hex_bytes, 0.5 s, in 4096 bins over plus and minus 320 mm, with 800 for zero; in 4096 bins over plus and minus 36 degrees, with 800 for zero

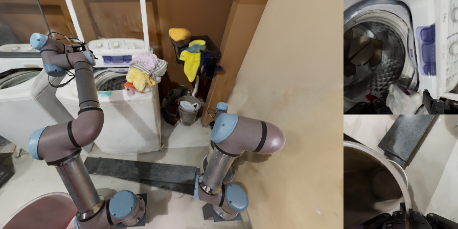R 374 920 614, 6 99 -13, -43 14 89, 6. L -519 420 866, 34 66 66, 14 -74 66, 61. Camera 1420, 1 73 68, 100 -1 0

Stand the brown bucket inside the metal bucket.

7FC7E68888127FC7EAFF98017FE8018008008004BE
